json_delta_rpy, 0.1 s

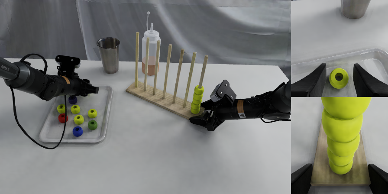R 432 -176 12, 39 72 -58, 87 -49 -2, 71. L 506 218 38, 76 -16 -63, -20 -98 1, 37. Camera -62 -20 513, 74 3 -67, 5 -100 2

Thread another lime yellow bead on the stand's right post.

{"right": {"grip": 0.63}, "left": {"position": {"x": 0.0, "y": -0.1, "z": -2.5}, "grip": 0.38}}
